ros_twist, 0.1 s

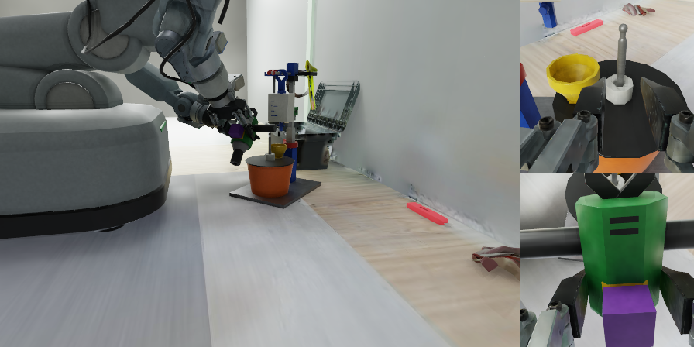R 237 -128 201, 44 49 -76, 79 -61 6, 50. L 300 30 171, 66 -69 -30, -73 -69 0, 26. Camera 107 -903 331, 21 94 -27, 98 -22 0

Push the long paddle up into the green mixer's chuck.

right_twist: {linear: {x: 0.081, y: 0.119, z: 0.120}, angular: {x: 0.78, y: -0.53, z: -0.11}}
right_gripper: {position: 0.009}
left_twist: {linear: {x: 0.000, y: 0.000, z: 0.000}, angular: {x: 0.00, y: 0.00, z: 0.00}}
left_gripper: {position: 0.027}
